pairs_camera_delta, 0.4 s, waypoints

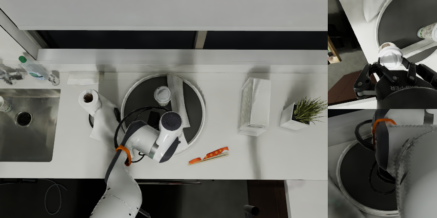R 28 135 1206, 1 28 96, 30 -92 27, 77. Camera 1389, 0 -28 -96

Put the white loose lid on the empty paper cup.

position x=-6 y=+3 z=+8 rotation rx=-0.2 ry=+0.0 rz=+0.2 grip=-41
